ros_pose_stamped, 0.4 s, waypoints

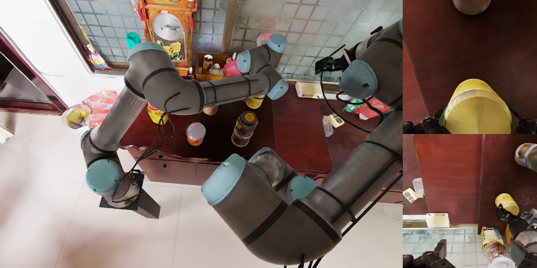R 370 -401 417, 47 2 -88, 1 100 2, 87. L 507 -236 107, 0 0 -100, 33 95 0, 82. Camera -184 7 957, 46 2 -89, 8 -100 2
right_pose: {position: {x: 0.3703, y: -0.4008, z: 0.4174}, orientation: {x: 0.005, y: 0.970, z: 0.010, w: 0.242}}
right_gripper: {position: 0.0871}
left_pose: {position: {x: 0.5071, y: -0.2364, z: 0.1070}, orientation: {x: 0.165, y: 0.986, z: 0.001, w: 0.000}}
left_gripper: {position: 0.0825}

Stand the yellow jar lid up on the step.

left_pose: {position: {x: 0.5178, y: -0.2621, z: 0.1403}, orientation: {x: 0.069, y: 0.983, z: -0.151, w: 0.083}}
left_gripper: {position: 0.0429}
